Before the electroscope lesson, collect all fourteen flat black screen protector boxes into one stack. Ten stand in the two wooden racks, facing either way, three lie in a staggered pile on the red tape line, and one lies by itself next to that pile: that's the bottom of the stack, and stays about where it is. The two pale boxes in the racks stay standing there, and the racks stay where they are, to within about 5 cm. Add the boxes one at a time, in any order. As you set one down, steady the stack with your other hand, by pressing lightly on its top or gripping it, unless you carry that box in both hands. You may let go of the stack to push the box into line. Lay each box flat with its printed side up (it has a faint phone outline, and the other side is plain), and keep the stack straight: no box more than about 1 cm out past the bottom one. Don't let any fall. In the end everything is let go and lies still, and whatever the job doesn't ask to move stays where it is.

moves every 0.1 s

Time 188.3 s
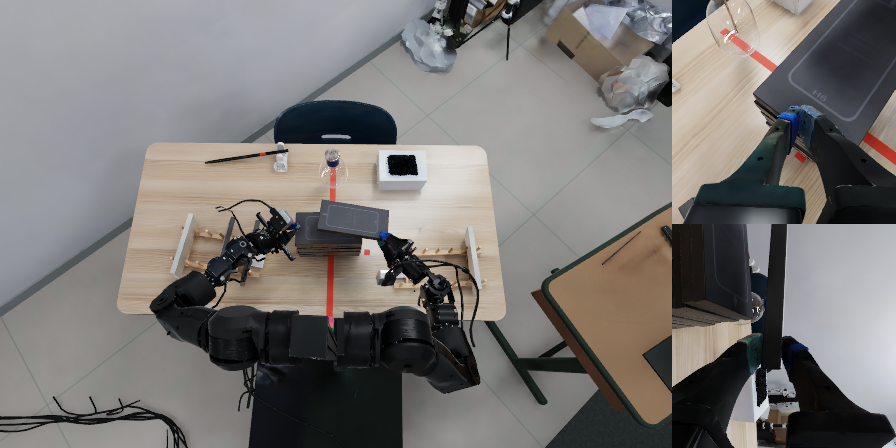C571 R525749330433510573510403522014e562723241 L472763340565555551561501421000e408714274

R486499508507491493490 L500502499
R490502505505492495490
R491506503505493495490
R492506503504494496490
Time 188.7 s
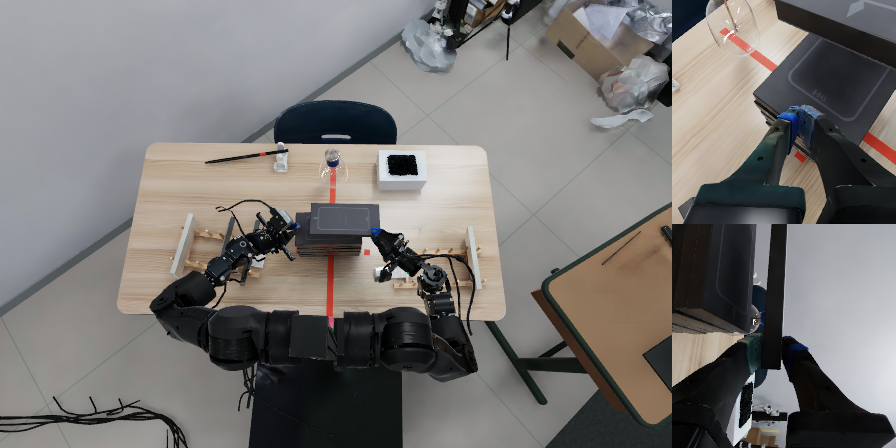C571 R521751332426511567500401516014e562725247 L472763340565556551561501421000e408714274

R496506502502497498490
R498507500
R499508499
R498508499
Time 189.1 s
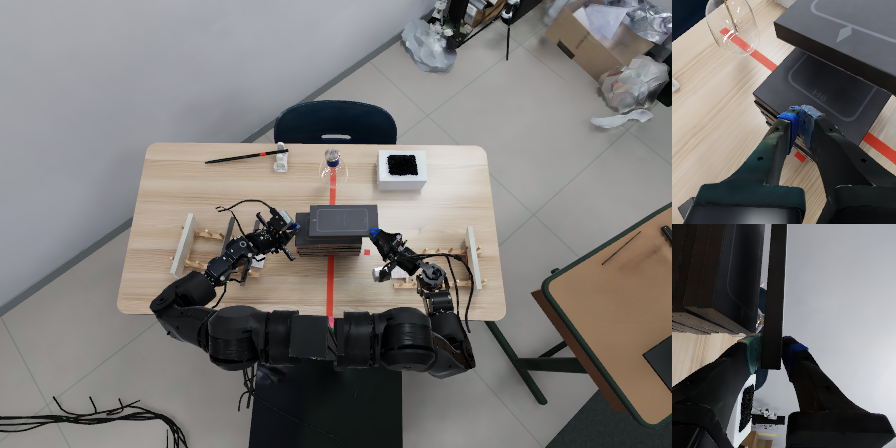C571 R520753333426511566498401515014e561726249 L472764340565556551561501421000e408714274

R499508499
R499506499
R499503499
hold
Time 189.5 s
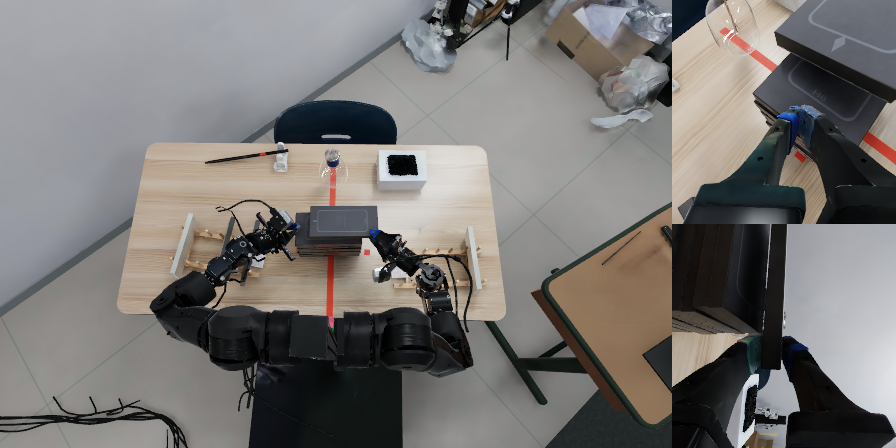C571 R520755333426512566498401515014e561727249 L472764340565556551561501421000e408714274

R498499499
R498499499
hold
hold
hold
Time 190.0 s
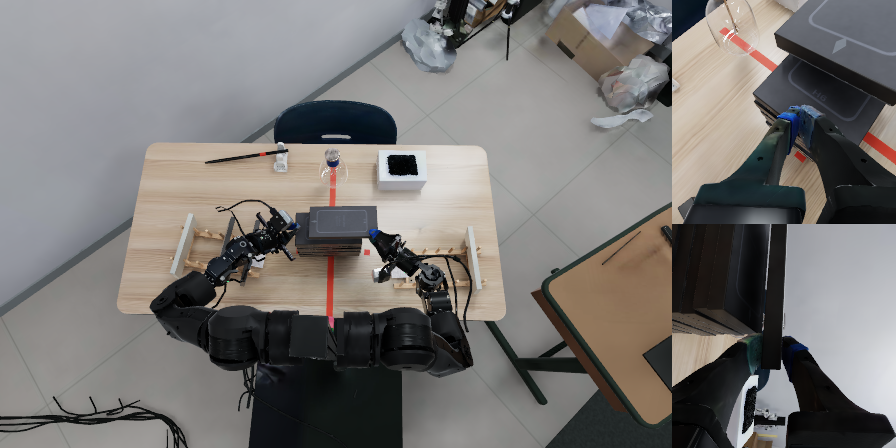C571 R520755333425511565498401515014e560727249 L472764340565556551561501421000e408714274

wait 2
R500505500501499501490
R499511500
R500514500
R500512500
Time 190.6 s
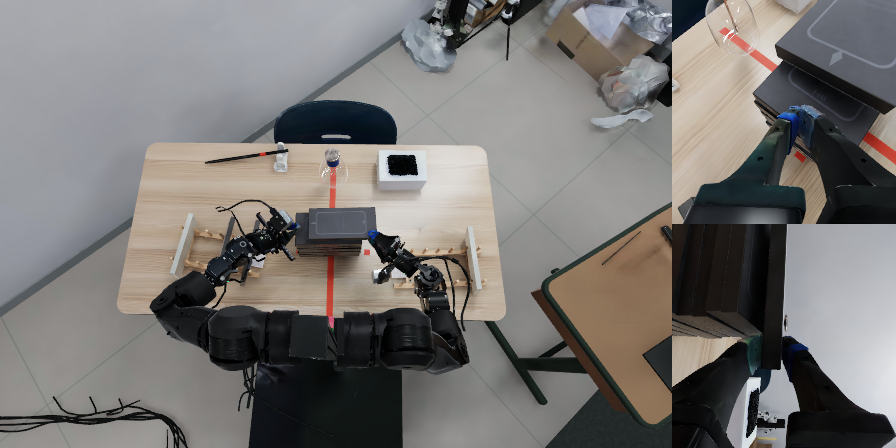C571 R520758333424509565499401514014e559728251 L472764340565556551561501421000e408714274

R501508500
R500506500
R500503499499499499518
R499501499499499499518
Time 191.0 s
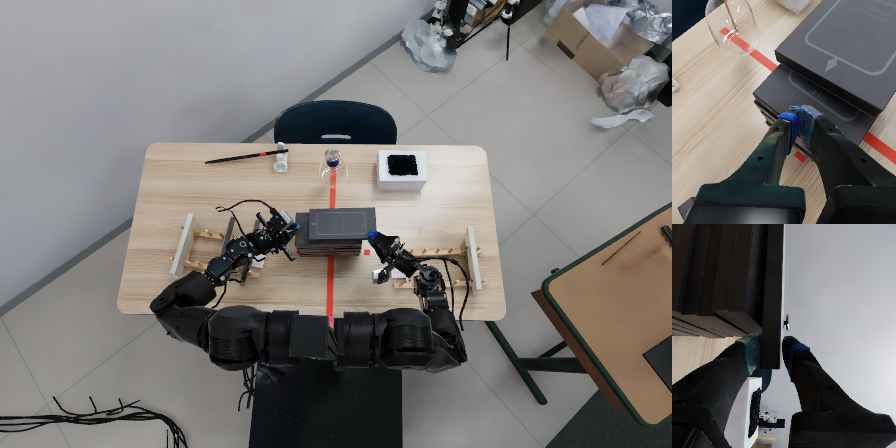C571 R520760333424509565500401513022e558729252 L472764340565556551561501421000e408714274

R500501500499499499530
R502503500499500499517
R502508501499500499509
R502512500
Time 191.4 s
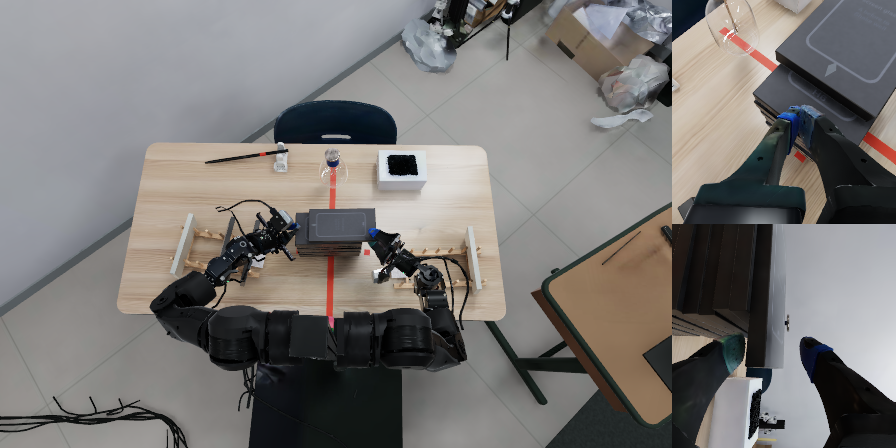C571 R520760333424509565500401513045e558729252 L472764340565556551561501421000e408714274

R516509500
R530505500
R527503502
R528502503500502497500 L500487501
